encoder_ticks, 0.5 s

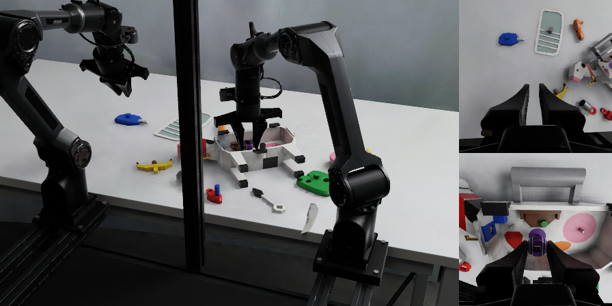R joints 50 123 -89 0 62 10, 301 -14 53, -1 -1 -100, 54 -84 1, 30. L joints -8 62 -46 10 54 -15, 248 274 183, 47 -3 -88, -7 -100 0, 15. Camera -943 -322 740, 84 24 -49, 27 -96 0
2618,3451,1032,2047,2753,2160,30,1958,2758,1528,2167,2661,1874,15

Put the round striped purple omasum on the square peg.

2615,3453,1044,2052,2737,2156,0,1958,2758,1528,2167,2661,1874,15
